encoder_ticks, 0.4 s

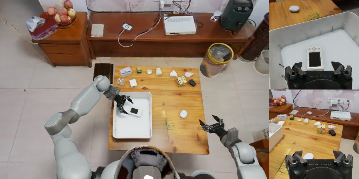R joints -124 36 65 117 48 -19 -20, 387 -387 209, 76 31 -57, 37 -93 -1, 86. L joints 23 -55 29 -64 -7 -2 75, 467 71 60, -20 -62 -76, -95 30 0, 83. Camera 6 26 1298, 44 2 -90, 7 -100 1
639,2462,2791,3383,2590,1828,1815,86,2308,1419,2376,1319,1971,2025,2899,83

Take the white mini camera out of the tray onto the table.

639,2462,2791,3383,2590,1828,1815,87,2285,1426,2424,1322,1940,2022,2875,83
